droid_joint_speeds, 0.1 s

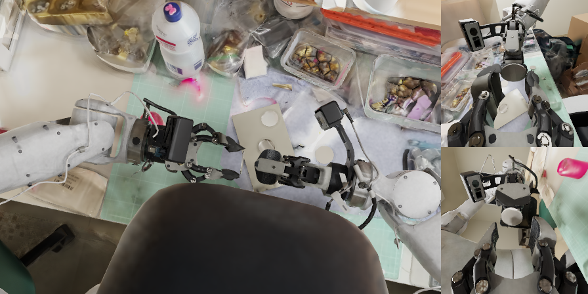R joints -55 -37 28 -97 42 -27 46, 312 -30 205, 1 100 0, 18 -1 -98, 50. L joints 46 -41 -13 -94 69 -29 39, 309 11 206, 0 -100 0, -99 0 -17, 33. Camera 150 4 1100, 19 4 -98, 20 -98 0

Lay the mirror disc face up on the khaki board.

[0.01, -0.10, -0.02, -0.01, -0.07, 0.06, -0.07, 0.59, 0.00, 0.00, 0.00, 0.00, 0.00, 0.00, 0.00, 0.84]
